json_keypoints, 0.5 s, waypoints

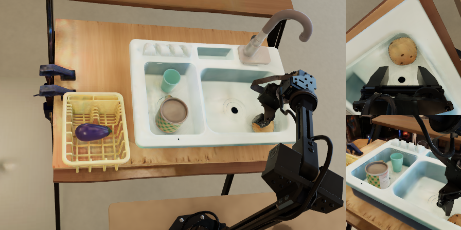R 268 -187 82, 0 0 -100, -80 60 0, 49. Camera 11 253 757, 35 -29 -89, -15 -96 25
{"arm": {"points": [268.0, -186.6, 202.4, 295.3, -207.5, 82.4, 240.2, -165.7, 82.5]}}

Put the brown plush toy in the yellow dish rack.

{"arm": {"points": [267.9, -189.0, 200.4, 293.5, -209.5, 79.8, 238.9, -165.8, 81.0]}}
